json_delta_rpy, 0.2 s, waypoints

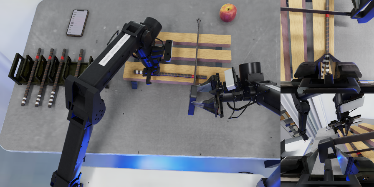R 309 -100 120, -1 97 -23, 95 -6 -30, 56. L 420 28 83, -3 -29 -96, -100 8 0, 12. Camera -16 0 863, 41 10 -91, 5 -99 -9

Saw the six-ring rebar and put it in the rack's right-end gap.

{"right": {"position": {"x": -46.5, "y": 4.5, "z": -3.1}, "rotation": {"roll": 0.5, "pitch": 2.2, "yaw": 0.0}, "grip": 0.17}, "left": {"position": {"x": -2.1, "y": 1.7, "z": -1.0}, "rotation": {"roll": 0.3, "pitch": 0.7, "yaw": -0.1}, "grip": 0.00}}
